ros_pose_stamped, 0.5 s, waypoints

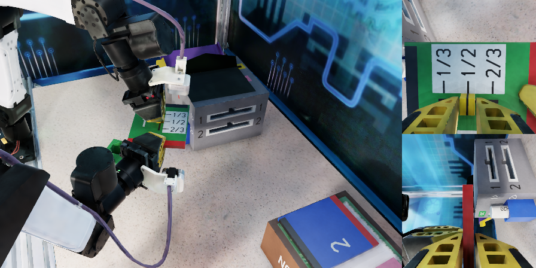R 304 -23 171, 81 58 0, 0 0 -100, 8. L 323 37 193, 34 -17 -93, -44 -90 0, 14. Camera 160 -514 658, 32 67 -67, 91 -41 3
right_pose: {position: {x: 0.3037, y: -0.0232, z: 0.1714}, orientation: {x: -0.630, y: 0.325, z: -0.324, w: 0.627}}
right_gripper: {position: 0.0078}
left_pose: {position: {x: 0.3225, y: 0.0373, z: 0.1928}, orientation: {x: 0.956, y: -0.223, z: 0.187, w: 0.046}}
left_gripper: {position: 0.0138}

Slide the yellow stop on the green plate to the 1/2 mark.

right_pose: {position: {x: 0.3043, y: -0.0242, z: 0.1719}, orientation: {x: -0.631, y: 0.322, z: -0.321, w: 0.629}}
right_gripper: {position: 0.0000}
left_pose: {position: {x: 0.3225, y: 0.0389, z: 0.1916}, orientation: {x: 0.956, y: -0.224, z: 0.183, w: 0.042}}
left_gripper: {position: 0.0344}
